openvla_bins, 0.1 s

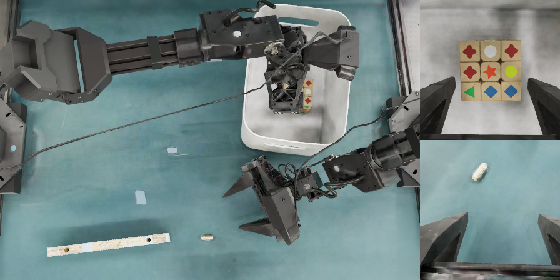R 48 138 753, -81 42 41, -45 -89 2, 61. L 167 -103 766, 38 25 89, -12 97 -22, 61. Camera 810, -1 -22 -97

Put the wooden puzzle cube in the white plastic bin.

128 128 128 128 128 128 255 122 125 113 128 127 128 255
